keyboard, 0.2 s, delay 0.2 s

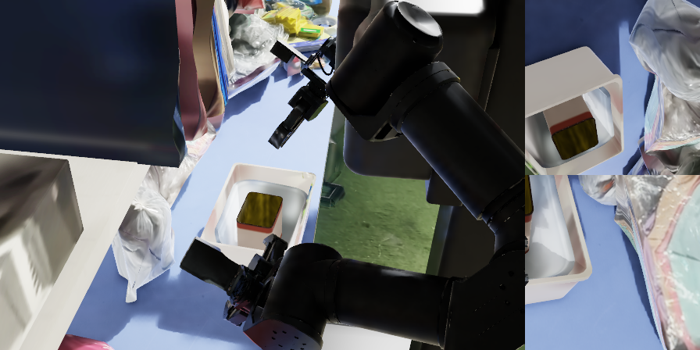R 34 783 1129, -60 77 -20, 29 45 85, 20. L -18 788 756, -14 55 82, 52 -66 54, 107. Camera 957, 0 61 79, 100 0 0

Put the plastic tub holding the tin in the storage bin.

R> d1 r2 w5 k1
